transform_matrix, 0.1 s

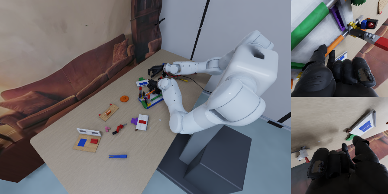R 611 -215 44, 33 81 -49, -90 43 11, 30, tips 6 -129 190, 5 -168 192, -6 -136 119, 4 -135 105, 26 -135 103. L 483 -50 39, 1 0 -100, 95 -30 1, 22, tips 18 137 190, 20 169 187, -2 143 106, 14 142 90, 39 133 86. Camera 75 610 843, 39 -54 -75, -81 -59 0
right matrix: -0.300 -0.897 0.326 0.611 -0.400 0.428 0.810 -0.215 -0.866 0.113 -0.487 0.044; gripper: 0.030; thumb: 0.006 -0.129 0.190; index: 0.005 -0.168 0.192; middle: -0.006 -0.136 0.119; ring: 0.004 -0.135 0.105; little: 0.026 -0.135 0.103
left matrix: 0.299 0.954 0.010 0.483 0.954 -0.299 -0.003 -0.050 0.000 0.010 -1.000 0.039; gripper: 0.022; thumb: 0.018 0.137 0.190; index: 0.020 0.169 0.187; middle: -0.002 0.143 0.106; ring: 0.014 0.142 0.090; little: 0.039 0.133 0.086

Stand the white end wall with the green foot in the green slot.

right matrix: -0.300 -0.896 0.327 0.612 -0.399 0.429 0.810 -0.211 -0.866 0.113 -0.487 0.038; gripper: 0.029
left matrix: 0.300 0.954 0.011 0.483 0.954 -0.300 -0.004 -0.050 0.000 0.012 -1.000 0.040; gripper: 0.024; thumb: 0.018 0.137 0.189; index: 0.020 0.169 0.186
